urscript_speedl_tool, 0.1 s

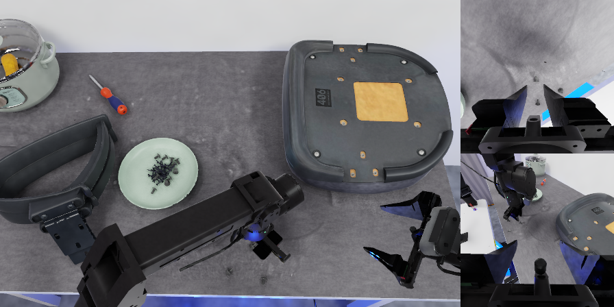R 261 667 213, -70 57 43, 52 -1 86, 87. L 32 798 231, 0 100 -1, 70 0 -72, 34. Camera 850, -2 87 49, 100 2 0

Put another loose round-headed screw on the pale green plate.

speedl(in_tool([0.000, 0.000, 0.000, 0.00, 0.00, 0.00]), a=5) # right
rq_move(0) # right
speedl(in_tool([0.002, 0.004, 0.122, 0.00, 0.00, 0.00]), a=5) # left
rq_move(155) # left
